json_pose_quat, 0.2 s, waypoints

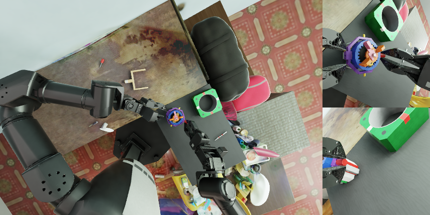R 389 -42 87, 18 54 -82, -90 -26 -36, 14. L 345 90 101, 21 -69 -69, -96 -29 0, 29. Camera 416 173 819, -8 -7 -99, 66 -75 0
{"right": {"position": [0.389, -0.042, 0.087], "rotation": [0.286, -0.789, 0.538, 0.081], "gripper": 0.014}, "left": {"position": [0.345, 0.090, 0.101], "rotation": [0.233, 0.738, -0.550, 0.315], "gripper": 0.029}}

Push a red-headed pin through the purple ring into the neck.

{"right": {"rotation": [0.288, -0.791, 0.533, 0.084], "gripper": 0.000}, "left": {"position": [0.347, 0.097, 0.102], "rotation": [0.227, 0.742, -0.548, 0.312]}}
